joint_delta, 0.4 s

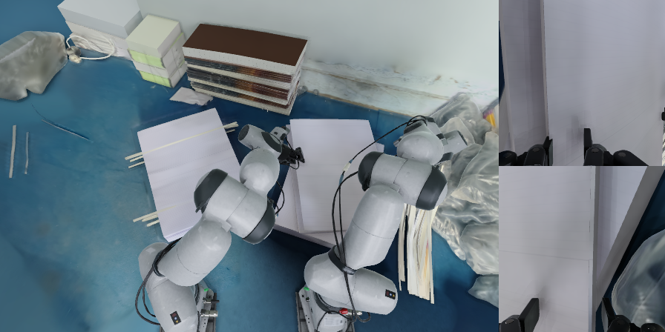R joints -19 44 -29 -93 42 101 -68, 487 -570 70, -2 54 -84, 3 -84 -54, 64. L joints -61 39 33 -106 -93 128 33, 544 -206 106, 3 -72 -70, 0 -70 72, 30. Camera -86 21 1237, 47 0 -88, -1 -100 -1

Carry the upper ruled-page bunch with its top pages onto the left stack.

R496502501509500484501501 L498514496528503506474470
